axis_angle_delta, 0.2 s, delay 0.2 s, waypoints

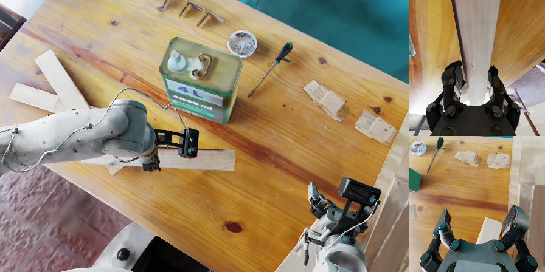R 452 -233 132, 79 15 -59, 16 -99 -3, 120. L 322 193 53, 5 -11 -99, -89 -46 1, 54. Camera 242 2 878, 22 13 -97, 50 -86 0

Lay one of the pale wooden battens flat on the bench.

left position: 3.7 -8.7 0.1; rotation: 0.07 -0.12 -0.99 2.1; gripper: 3.5
